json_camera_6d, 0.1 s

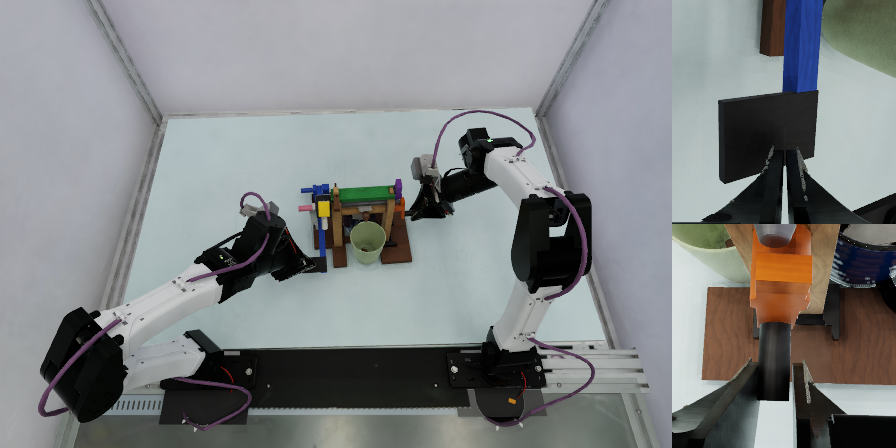R 177 -26 975, -85 33 42, -7 -85 53, 12. L -61 84 944, 47 -12 87, 76 -45 -47, 0. Camera 961, -3 -50 -87
{"right": {"position": [0.177, -0.026, 0.975], "rotation": [-0.528, -0.418, -0.739, -0.072, -0.845, 0.529], "gripper": 0.012}, "left": {"position": [-0.061, 0.084, 0.944], "rotation": [-0.447, -0.887, 0.117, 0.760, -0.446, -0.473], "gripper": 0.000}}

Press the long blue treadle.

{"right": {"position": [0.176, -0.015, 0.962], "rotation": [-0.525, -0.414, -0.744, -0.072, -0.849, 0.523], "gripper": 0.000}, "left": {"position": [-0.059, 0.090, 0.963], "rotation": [-0.449, -0.886, 0.114, 0.760, -0.446, -0.473], "gripper": 0.000}}
